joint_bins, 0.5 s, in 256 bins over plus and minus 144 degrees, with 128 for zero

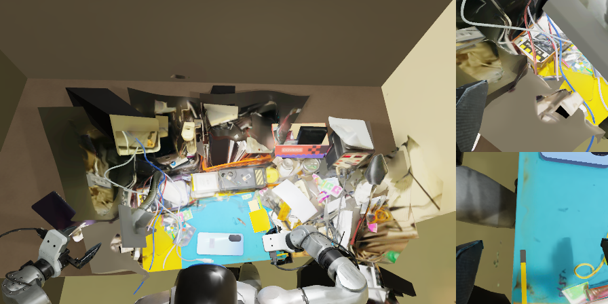R joints -46 -90 76 -15 30 -6 50, 163 -176 57, -15 49 -86, 98 16 -7, 81. L joints 56 70 89 -4 -48 42 -82, 161 346 257, 70 -41 -59, -49 -87 3, 82. Camera 63 -18 1055, 41 -1 -91, 2 -100 2

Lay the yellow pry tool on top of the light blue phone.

131 128 128 140 128 114 133 255 128 128 128 128 128 128 128 255
